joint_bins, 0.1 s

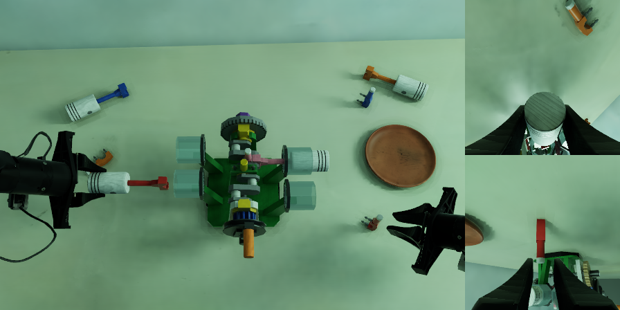R joints -33 95 -31 58 55 42, 249 -288 81, 36 60 -71, -85 52 1, 23. L joints 16 97 -54 -43 54 -43, 326 265 122, 25 -51 -82, 95 -1 30, 40. Camera 18 12 855, 44 0 -90, -2 -100 -1

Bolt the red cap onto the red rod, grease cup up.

128 128 128 128 128 128 58 128 128 128 128 128 128 0
